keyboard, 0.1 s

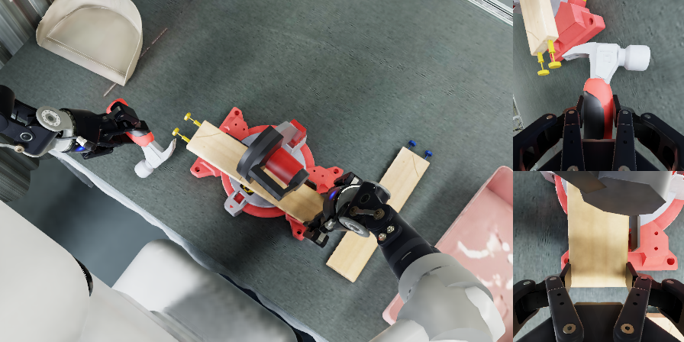R 113 1038 237, -27 95 17, 53 0 85, 61. L -230 1018 387, 58 77 27, -65 63 -41, 37. Camera 1102, 0 96 29, 100 0 0

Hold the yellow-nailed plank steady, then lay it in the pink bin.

R> x41 L> a4 f3 s3 k2 q2 x37
